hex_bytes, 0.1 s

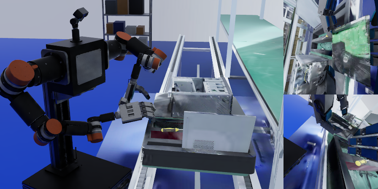R -21 749 1746, 10 67 73, -93 -20 30, 80, tips -100 -47 146, -135 -162 144, -92 -157 141, -64 -172 138. L 29 732 1851, 92 36 -15, -38 73 -57, 55, tips -102 60 138, -106 127 140, -80 143 138, -53 159 135. Base. Head 26 43. Camera 935, 0 34 94, 100 0 0

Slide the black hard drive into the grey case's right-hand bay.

8018048187E67E27F67348008008008008008008008008008008008007F17FC7FA8027EE822A15800800800800800800800800800800800800800800800800800
